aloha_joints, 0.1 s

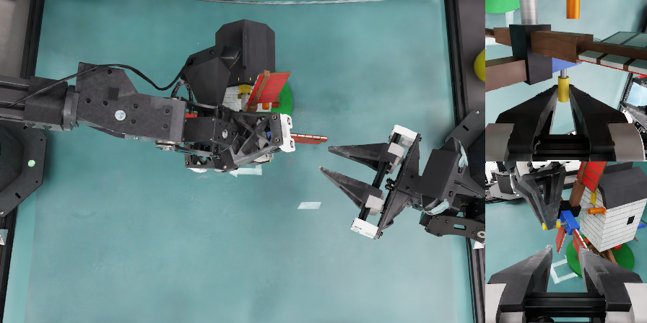R joints 34 -10 59 -105 61 139, -33 -125 193, 42 89 -18, 90 -43 -1, 26. L joints -3 8 9 6 41 -103, -19 -31 172, 5 -52 -85, 9 -85 52, 10. Camera -165 -11 786, 22 2 -98, 1 -100 -2
[-0.059, 0.134, 0.153, 0.103, 0.720, -1.795, 0.14, 0.594, -0.181, 1.028, -1.829, 1.059, 2.430, 0.39]

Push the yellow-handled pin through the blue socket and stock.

[-0.040, 0.131, 0.158, 0.089, 0.713, -1.770, 0.11, 0.594, -0.181, 1.028, -1.829, 1.059, 2.430, 0.40]
